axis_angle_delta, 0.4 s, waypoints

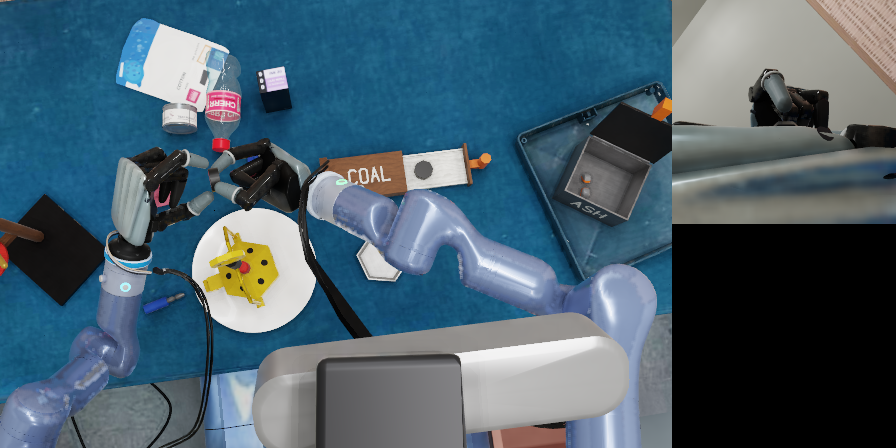R 454 146 254, -2 95 30, 71 22 -67, 28, tips -34 82 131, -32 133 132, -28 83 92, -42 84 79, -72 97 92. L 445 170 257, 17 -97 -16, 68 0 74, 40, tips 18 77 125, 15 139 128, 15 85 84, 29 85 71, 58 99 87. Camera 239 3 1121, 16 -1 -99, -6 -100 0

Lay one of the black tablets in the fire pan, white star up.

right position: 0.0 0.0 0.0; rotation: -0.23 -0.81 0.54 0.1; gripper: 0.0; thumb: 0.0 -0.1 0.0; index: 0.0 0.1 0.0; little: 0.0 0.0 0.0
left position: 0.3 -1.1 -0.3; rotation: -0.46 0.62 0.63 0.5; gripper: 4.6; little: 0.0 0.0 0.0
